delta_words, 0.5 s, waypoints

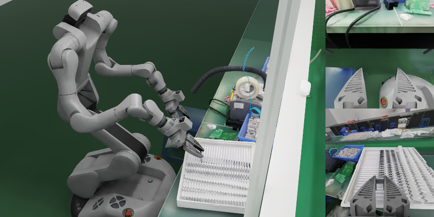R 175 1156 1330, 73 69 -4, -16 12 -98, 29. L 135 1359 1831, 55 82 -19, -33 0 -94, 119. Base. Camera 1270, 0 56 83, 100 0 0

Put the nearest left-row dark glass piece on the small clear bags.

R right 5 up 41 away 32 tipnear 1 close 6 L right 0 close 1 B500500500
